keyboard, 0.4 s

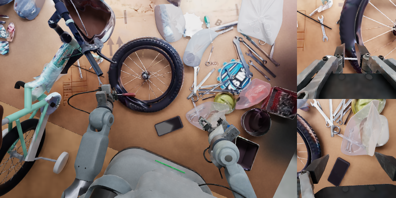R 293 1106 -71, 1 95 32, 74 21 -64, 94. L -204 1170 109, -1 86 52, 99 -5 9, 21. Camera 1304, 0 100 5, 100 0 0

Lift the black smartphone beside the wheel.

R> a84 f59 w5 k7 e19 j2 x1 L> a49 f37 w27 k6 q9 j1 x1
